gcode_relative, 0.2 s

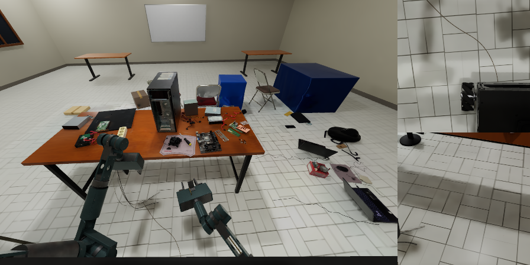R 501 58 114, 84 30 -45, 33 -94 -1, 62. L 527 344 187, 21 0 -98, 1 -100 0, 61. Base. Camera 104 0 790, 78 0 -63, 0 -100 -1

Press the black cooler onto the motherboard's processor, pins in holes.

T1 G91 G1 X0.0 Y0.0 Z0.0 A0.0 B0.0 C0.0 S59.8
T2 G91 G1 X0.0 Y0.0 Z0.0 A0.0 B0.0 C0.0 S59.8
M100 (base) 10.0 -0.7 -0.3
